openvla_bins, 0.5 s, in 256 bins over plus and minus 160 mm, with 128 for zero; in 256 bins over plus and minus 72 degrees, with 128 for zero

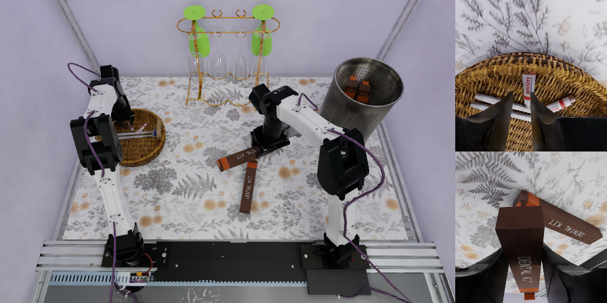R 103 -1 971, 1 51 86, 37 80 -47, 35. L -388 -108 1120, -12 23 97, 92 -35 20, 20. Camera 943, -1 -50 -86

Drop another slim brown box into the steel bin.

129 128 128 128 128 128 68 164 127 67 127 134 126 170
